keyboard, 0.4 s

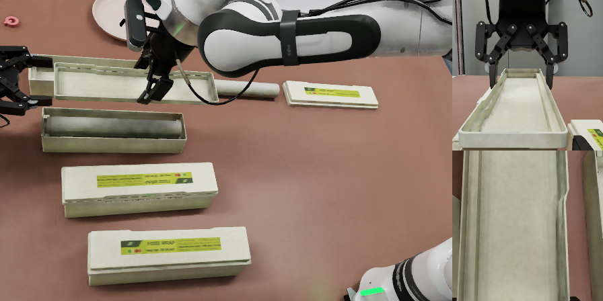R 42 690 581, -28 96 -5, -20 0 98, 80. L -123 695 550, 98 -1 19, 19 0 -98, 89. Camera 892, 27 80 53, 95 -32 0

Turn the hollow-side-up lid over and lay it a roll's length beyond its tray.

R> x40 L> d1
